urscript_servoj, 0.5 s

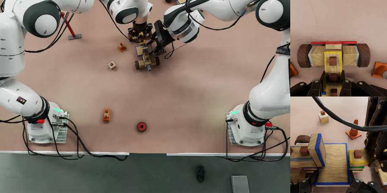R joints 6 41 42 -119 63 165 -128, 389 -15 35, -14 70 -70, 97 22 3, 64. L joints -30 38 -20 -100 19 137 -74, 455 35 58, 0 -4 -100, 25 -97 3, 31. Camera -264 -1 1123, 31 1 -95, 1 -100 0
servoj([0.1064, 0.7197, 0.7316, -2.0832, 1.0961, 2.8757, -2.2352]) # right
rq_move(73) # right
servoj([-0.5166, 0.6650, -0.3565, -1.7429, 0.3337, 2.3905, -1.2918]) # left
rq_move(166) # left

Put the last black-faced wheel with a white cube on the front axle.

servoj([0.1326, 0.7016, 0.6995, -2.0799, 1.0573, 2.8441, -2.1812]) # right
rq_move(186) # right
servoj([-0.5001, 0.6761, -0.3713, -1.7371, 0.3221, 2.3881, -1.2592]) # left
rq_move(255) # left
